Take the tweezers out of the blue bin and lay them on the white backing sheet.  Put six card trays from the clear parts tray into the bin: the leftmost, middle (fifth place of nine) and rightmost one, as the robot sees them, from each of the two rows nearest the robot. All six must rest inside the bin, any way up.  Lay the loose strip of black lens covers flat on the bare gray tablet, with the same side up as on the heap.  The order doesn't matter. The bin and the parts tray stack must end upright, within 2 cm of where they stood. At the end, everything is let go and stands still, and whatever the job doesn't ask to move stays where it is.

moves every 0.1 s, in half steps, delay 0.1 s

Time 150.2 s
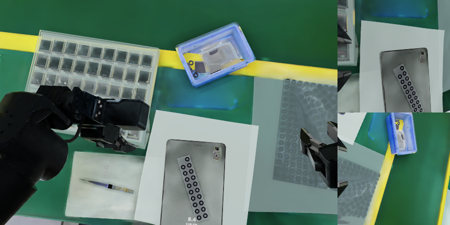C577 R569693281485577563597500523044e634606201 L483718283549586489482498402041e414652216

L491504487
L489500487
L491494487
L491488489
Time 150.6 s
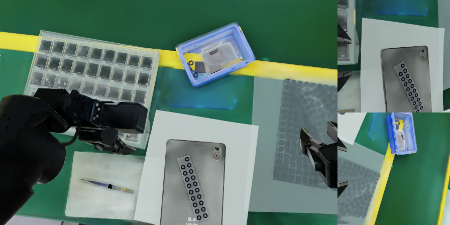C577 R569693281485577563597500523044e634606201 L482718281549586488482497402041e413651215

L495484490
L495484490
L495486488
L493486487
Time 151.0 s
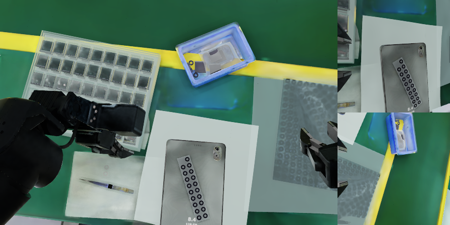C577 R569693281485577563597500523044e634606201 L481715279549586488482497402041e412651213

L493490485
L493492485
L495496488
L495500494
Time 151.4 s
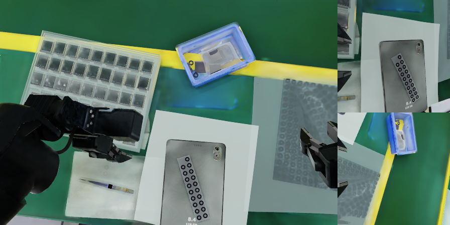C577 R569693281485577563597500523044e634606201 L481713277549586488482497402041e411650211

L496502498
L496502498
L496502498
L496502498
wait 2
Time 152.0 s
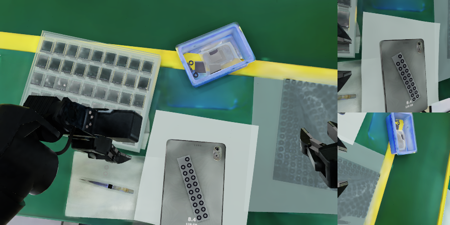C577 R569693281485577563597500523044e634606201 L480713277549587488482497402041e410650211

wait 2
L499498494
L497496490
L497496488
L499496488
L499498490
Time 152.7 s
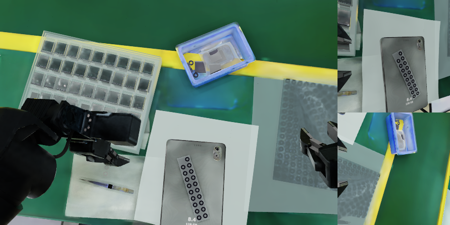C577 R569693281485577563597500523044e634606201 L480712275549587488482496402041e409649210

L499498490
L497494494
L500488500
L503488514
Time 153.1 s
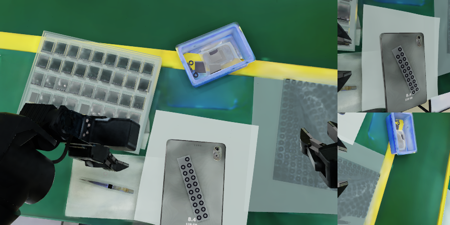C577 R569693281485577563597500523044e634606201 L479712273549586487482496402041e409649209

L508488525
L511500533
L513512533
L510518521
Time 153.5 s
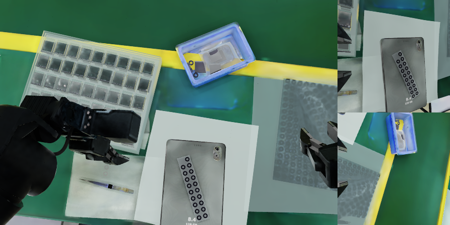C577 R569693281485577563597500523044e634606201 L479712276548587487482496402041e410649211

L509518511
L507510505
L507500505
L507496505
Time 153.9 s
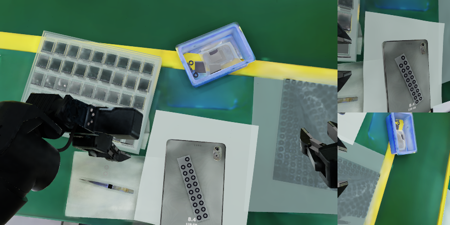C577 R569693281485577563597500523044e634606201 L480715278548587487482496402041e411650213

L507496505
L507496505
L504496504
L504498502
hold
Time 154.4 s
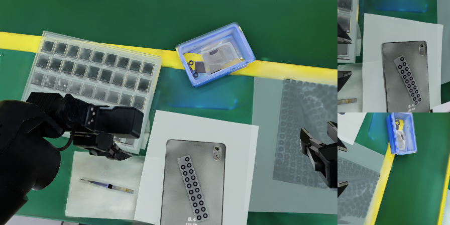C577 R569693281485577563597500523044e634606201 L480715278548587488482496402041e411650213

hold
hold
hold
L500500500500500500460
L500500500500500500460
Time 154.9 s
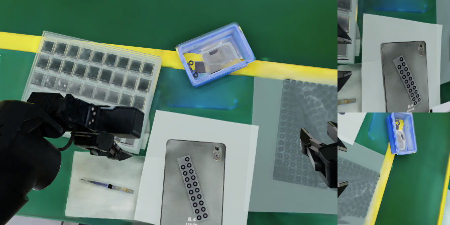C577 R569693281485577563597500523044e634606201 L481715278549587488482496402030e412650213

L500500500500500500471
L500500500500500500491
hold
hold
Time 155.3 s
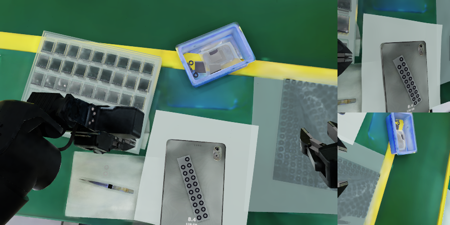C577 R569693281485577563597500523044e634606201 L481715278549587488482496402002e411650213

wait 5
L500478500502498500499
L500456500504494500499
L520460526508484501499
L541474551510476503499
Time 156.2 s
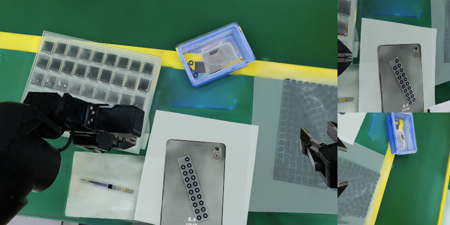C577 R569693281485577563597500523044e634606201 L481709281548587494488499401002e414651213

L571484572514472501499
L580492583516470499499
L584498587514470499499
L582498587514468501499
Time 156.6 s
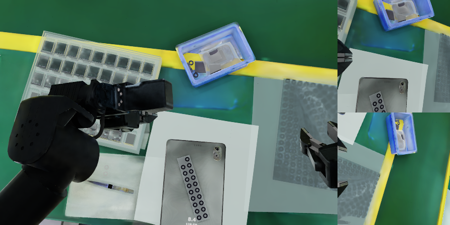C577 R569693281485577563597500523044e634606201 L494707294547587511507509401002e426656217

L584496587514468501499
L584496585514470501499
L578498583514472501499e580494561
L573498580512472501499e572486562
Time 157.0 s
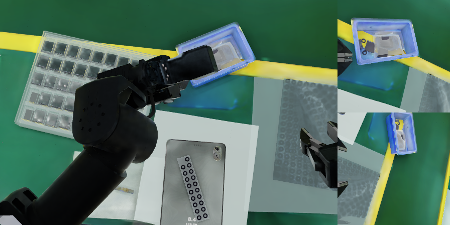C577 R569693281485577563597500523044e634606201 L512707314541585533532520408002e447658227

L558498567508484501499
L555498551
L529522536
L516540527e505486536
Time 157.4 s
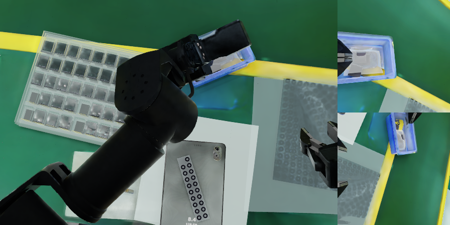C577 R569693281485577563597500523044e634606201 L522708325539584539538524411002e456656236

L503556512e492492525
L495556507
L494536499
L496514496
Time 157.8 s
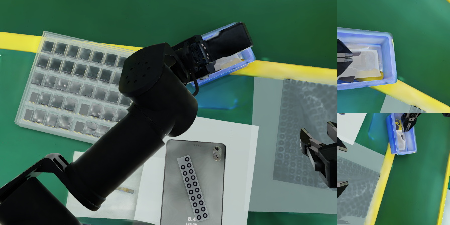C577 R569693281485577563597500523044e634606201 L522718327538584539538524411002e457654240

hold
hold
hold
L498502500500498500539
L498502500500498500539
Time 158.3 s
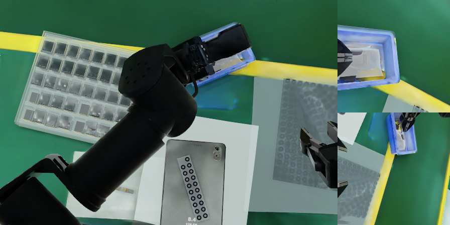C577 R569693281485577563597500523044e634606201 L523718327538584539539524411009e457654239

L500502498500500500531
L498502500500500502512
hold
hold
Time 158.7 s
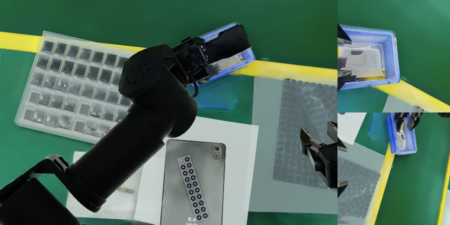C577 R569693281485577563597500523044e634606201 L522718326537584539539524411039e457654239

hold
hold
L500476500
L500452500
L487442487498508498500
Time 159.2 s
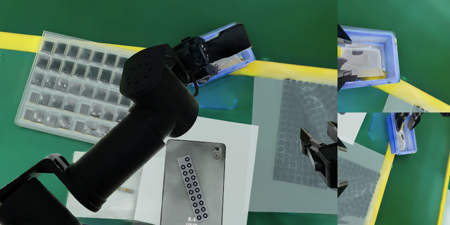C577 R569693281485577563597500523044e634606201 L522714326537584539539524411039e454654240

L471446472496514498500e426494521
L444472453492524501500e393494514
L428488440490534501500
L419502429486534501500
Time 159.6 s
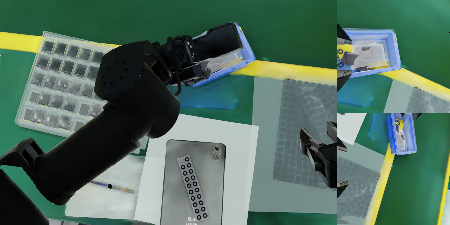C577 R569693281485577563597500523044e634606201 L514707317544586526523517404039e439653241

L417504425486534501500
L419502425486534499500
L417502427486534499500
L417502427486534501500
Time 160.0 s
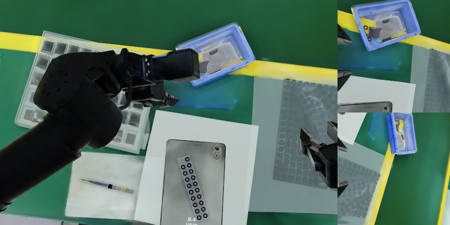C577 R569693281485577563597500523044e634606201 L499707302549587505499507400039e419649237

L417502427484534501500
L430512440486528501500
L444520455490522501500
L467536473494512501500
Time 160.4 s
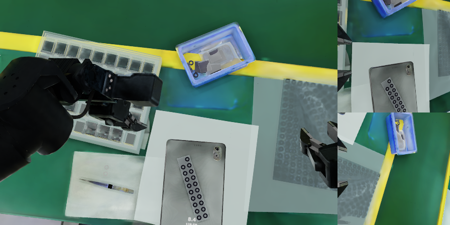C577 R569693281485577563597500523044e634606201 L486708289548587487477498403039e407644233

L479550488
L491534493
L497514492
hold
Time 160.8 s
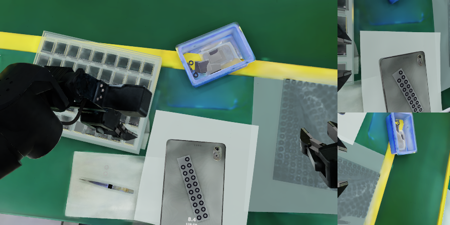C577 R569693281485577563597500523044e634606201 L483715288548587485476497403039e406643232

hold
L502510500
L502520500
L500522498
L500518500
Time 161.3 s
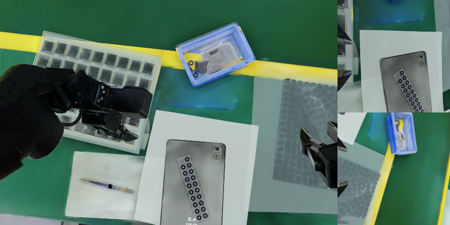C577 R569693281485577563597500523044e634606201 L484717288548587485476497403039e406644232

L499510494
L497506486
L492506481
L490506477
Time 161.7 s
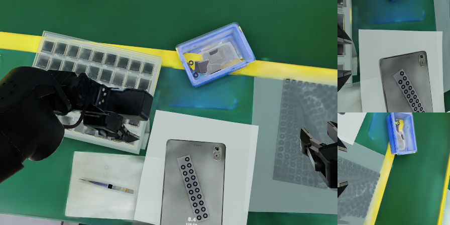C577 R569693281485577563597500523044e634606201 L484718287548586486476498403040e406644231

L491498485
L493490491
L499494506
L502498522
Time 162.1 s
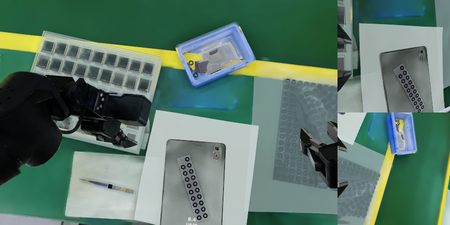C577 R569693281485577563597500523044e634606201 L483717285548587485476497403040e405643230

L504500524
L506500520
L512502527
L518504539
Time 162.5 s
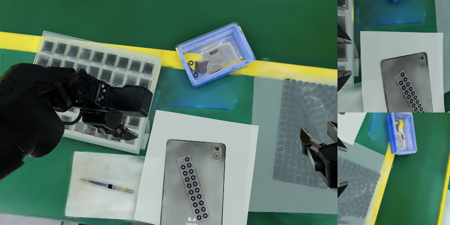C577 R569693281485577563597500523044e634606201 L484717289548587485476497403040e407644233

L512508527
L505512512
L500512498
L497510494
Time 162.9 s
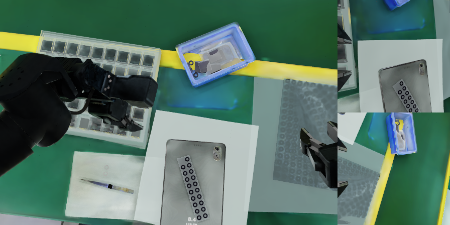C577 R569693281485577563597500523044e634606201 L486718293548586485476497403040e411645236

L495510490
L493508487
L493506485
L490504483
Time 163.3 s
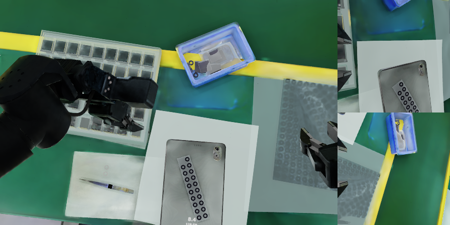C577 R569693281485577563597500523044e634606201 L486718293549586486476498403040e410645235

L489502485
L489500485
L491494487
L493488491
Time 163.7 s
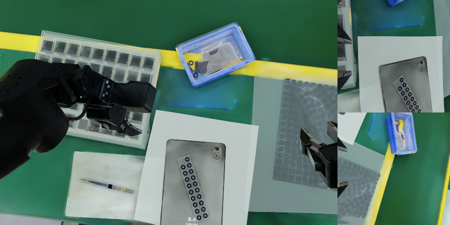C577 R569693281485577563597500523044e634606201 L485718290548587486476497403040e409644234

L495484492
L493482491
L493484485
L492486483
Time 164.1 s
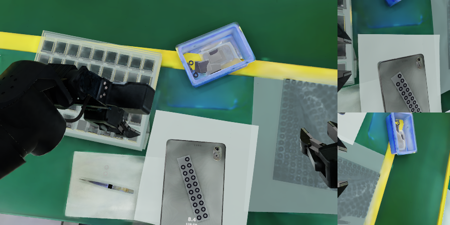C577 R569693281485577563597500523044e634606201 L485715289548587486476497403040e407644233

L492490483
L493492485
L495496488
L495500494
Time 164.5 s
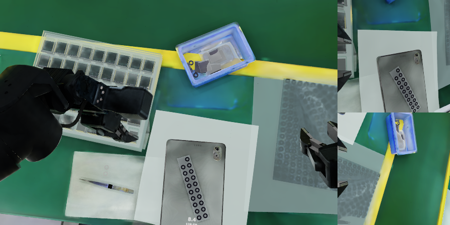C577 R569693281485577563597500523044e634606201 L484713286548587486476497403040e405643231

L496502496
L496502498
L496502498
L496502498
L496502498
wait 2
L497500494
L497498490
L497498488
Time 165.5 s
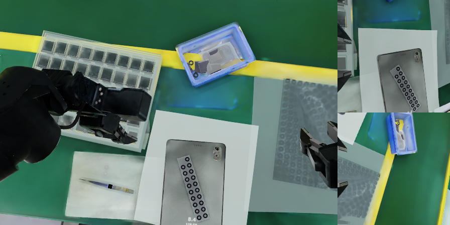C577 R569693281485577563597500523044e634606201 L483712285548587485476497403040e404642231

L499498490
L499498490
L499498490
L499494494
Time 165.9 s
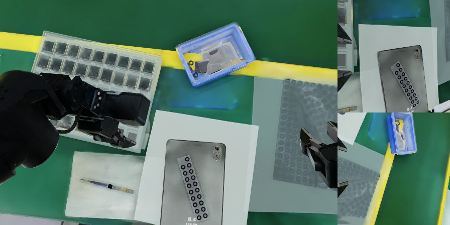C577 R569693281485577563597500523044e634606201 L483712284548587485476497403040e403642230

L500488498
L505488510
L510488521
L513500531
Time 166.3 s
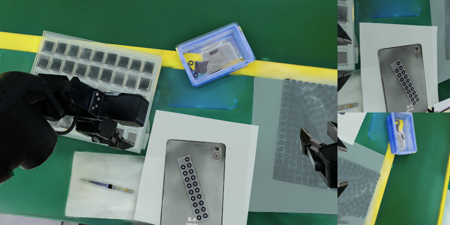C577 R569693281485577563597500523044e634606201 L482711284547587485476496403040e403642230

L515512531
L512518519
L509518509
L506510503
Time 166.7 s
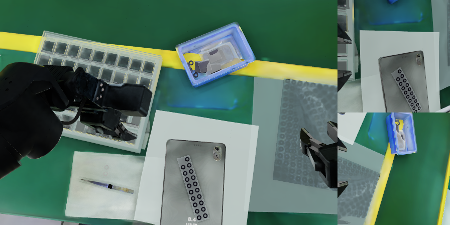C577 R569693281485577563597500523044e634606201 L483714288547587485476496403040e406643232

L506502503
L508496503
L508496503
L508496503
L508496503
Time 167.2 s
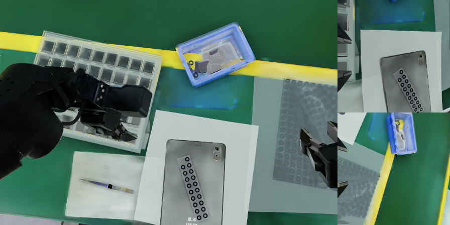C577 R569693281485577563597500523044e634606201 L483715288547587485476496403040e406643232

L506496503
L504498502
hold
hold
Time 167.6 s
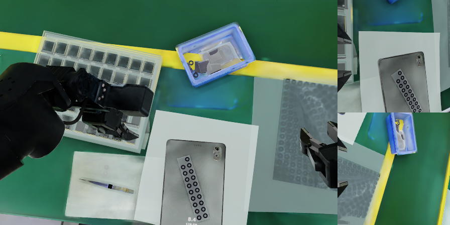C577 R569693281485577563597500523044e634606201 L484715288548587485476497403040e406643232

hold
L500500500500498500460
L500500500500498500460
L500500498500500500471
L498500500500500500491
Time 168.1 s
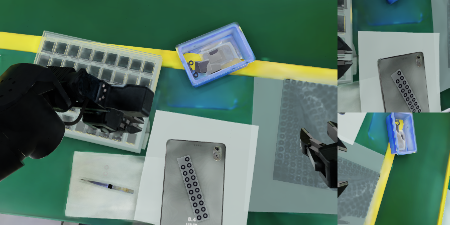C577 R569693281485577563597500523044e634606201 L484715288548587486476497403002e406643232

hold
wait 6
L500480500502496500499
L500458500502494500499
L522458522508484499499
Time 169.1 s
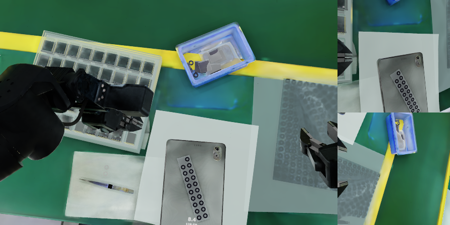C577 R569693281485577563597500523044e634606201 L484712288548587487478497402002e406644232

L544470540512474501499
L571482556514468499499
L582490567516468499499
L589494572516468499499
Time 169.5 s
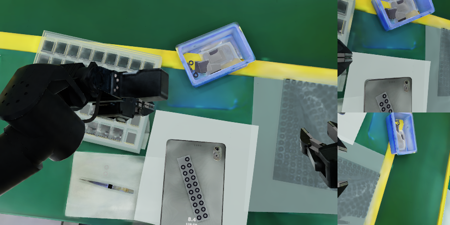C577 R569693281485577563597500523044e634606201 L494708299547588507501507400002e416648233

L589496572516466499499
L589496572516466499499
L587496570514468501499
L582494567514468501499
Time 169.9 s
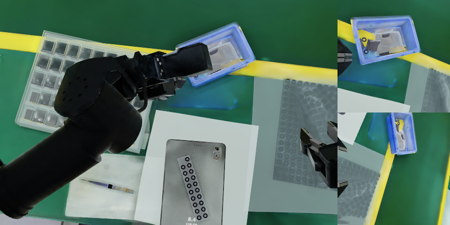C577 R569693281485577563597500523044e634606201 L508708313543586526523517404002e433653237

L580494565514470499499
L569498552506482499499
L554498545502492500499
L535516535e528480538
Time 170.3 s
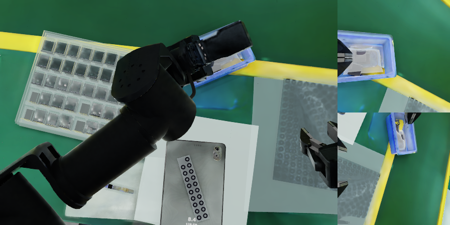C577 R569693281485577563597500523044e634606201 L523708325537584539539524411002e452654242

L526536522e513484529
L505550514
L503552506
L504532498
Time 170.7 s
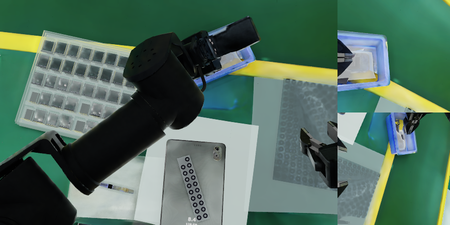C577 R569693281485577563597500523044e634606201 L525717329537584540539525411002e455652246

L504512498e497498506
L506498499e495496509
L498496504
hold
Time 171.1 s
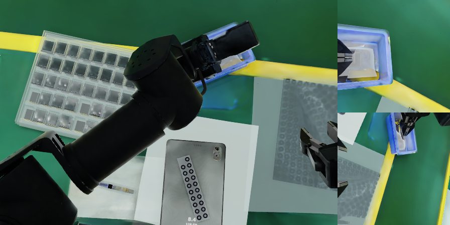C577 R569693281485577563597500523044e634606201 L526718328537584539539524411002e455651247

hold
hold
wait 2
L502500500500500500539
L500500500500500500539
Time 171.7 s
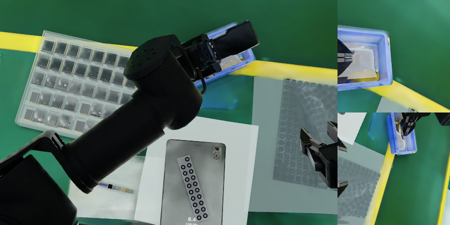C577 R569693281485577563597500523044e634606201 L526718328537584540539525411009e455651247

L500500500500500500531
L500500500500500500512
hold
hold
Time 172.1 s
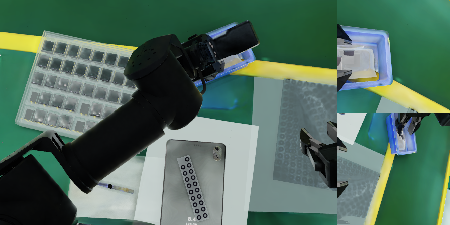C577 R569693281485577563597500523044e634606201 L526718328537584540539525411039e455651247

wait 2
L500478500
L500456500
L496434500
L490424499e466488523
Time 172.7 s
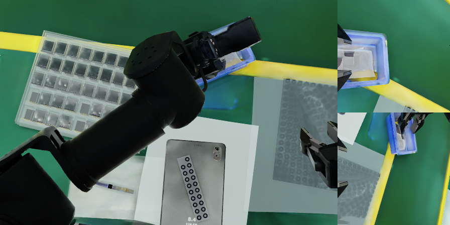C577 R569693281485577563597500523044e634606201 L525711328537584539539524411039e452651248

L461432485496506496500e434488522
L434442478492510497500
L407462470488510497500
L406468464488510495500
